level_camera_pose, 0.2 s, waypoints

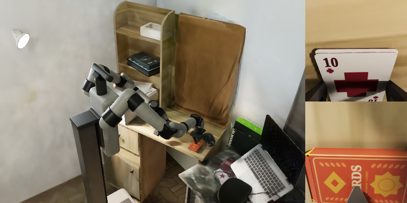R 287 1298 1417, -5 100 -7, 58 8 81, 0. L 105 1320 1564, 20 95 24, -74 -1 67, 54. Camera 1335, 0 56 83, 100 0 0
R572824604495600493558508581000 L526830641520595524426499567054

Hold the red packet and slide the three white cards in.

R571826604494600494558508581000 L526825641521595525426499567048
